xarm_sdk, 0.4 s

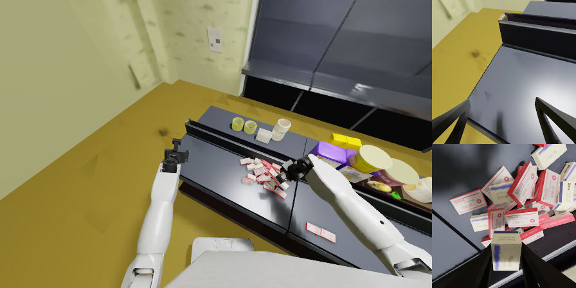R 486 -336 134, 14 7 -99, 84 52 15, 36. L 605 294 178, 79 7 -61, -1 -99 -14, 89. Base. Camera 158 60 896, 58 1 -82, 2 -100 0
right.set_servo_cartesian([486.4, -336.2, 133.7, 171.2, 0.9, 121.8])
right.set_gripper_position(341)
left.set_servo_cartesian([605.3, 293.8, 178.1, -167.3, -51.2, -10.8])
left.set_gripper_position(840)
base.move(0.0, 0.0, 0.0)

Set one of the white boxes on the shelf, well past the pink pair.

right.set_servo_cartesian([488.3, -336.2, 141.1, 172.0, 0.6, 120.7])
right.set_gripper_position(320)
left.set_servo_cartesian([605.3, 293.8, 178.2, -167.3, -51.2, -10.8])
left.set_gripper_position(839)
